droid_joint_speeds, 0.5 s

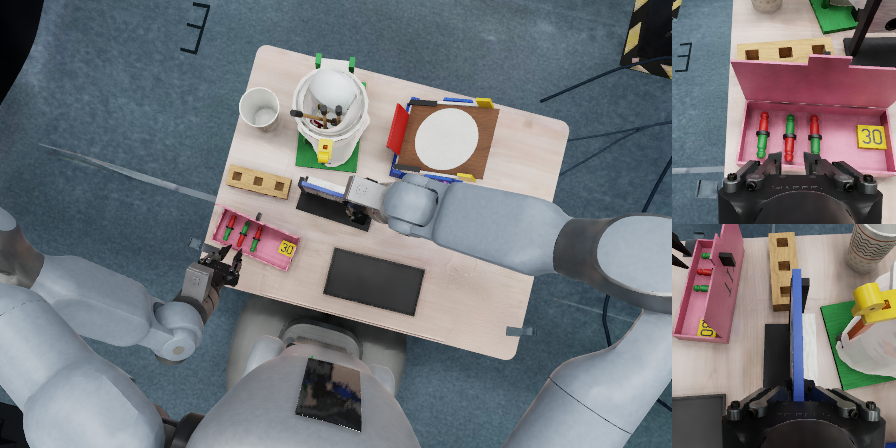R joints 37 73 -108 101 82 -20 -3, 374 42 121, 3 37 -93, 100 -5 1, 8. L joints -8 -27 125 -127 -83 -31 -56, 204 259 57, 50 -4 -87, -8 -100 0, 24. Camera 273 36 1138, 4 1 -100, 26 -97 0

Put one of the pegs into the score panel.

[-0.01, 0.00, 0.00, -0.01, -0.01, 0.01, 0.00, 1.00, 0.04, 0.00, -0.07, 0.11, -0.03, 0.07, 0.13, 0.76]
